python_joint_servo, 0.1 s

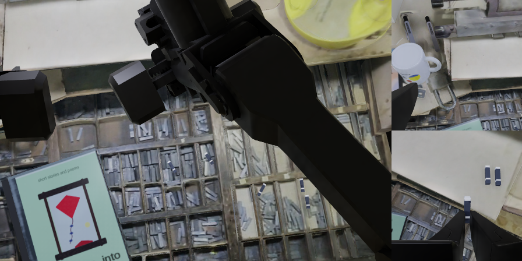R joints 31 106 92 -40 2 1, 418 19 170, 53 29 -80, 49 -87 1, 3. L joints -1 70 74 -45 1 -1, 349 224 277, 76 -2 -65, -1 -100 2, 86. Camera 98 12 797, 33 -2 -94, -5 -100 0
right.servo_j([0.546, 1.844, 1.607, -0.694, 0.026, 0.025])
right.gripper.move(0.003)
left.servo_j([-0.010, 1.213, 1.285, -0.779, 0.011, -0.014])
left.gripper.move(0.086)

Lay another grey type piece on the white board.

right.servo_j([0.536, 1.932, 1.732, -0.770, 0.022, 0.018])
right.gripper.move(0.000)
